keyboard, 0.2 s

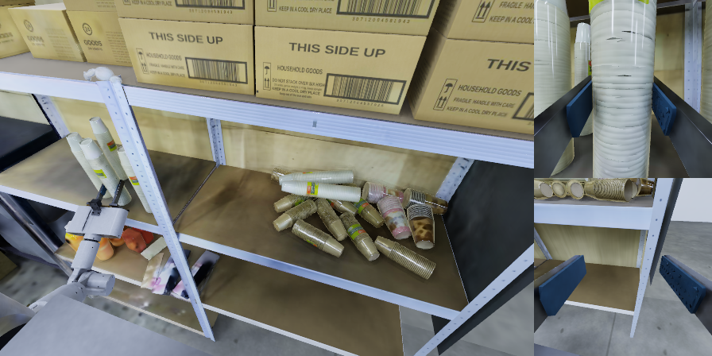R 408 713 126, 14 27 95, 99 0 -14, 77. L -531 564 666, 8 -41 91, 100 -1 -9, 45. Base. Head 17 39. Camera 684, 0 63 78, 100 0 0

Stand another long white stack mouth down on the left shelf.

R> x1 L> f6 w12 q3 x7 B 0 0 -0.2
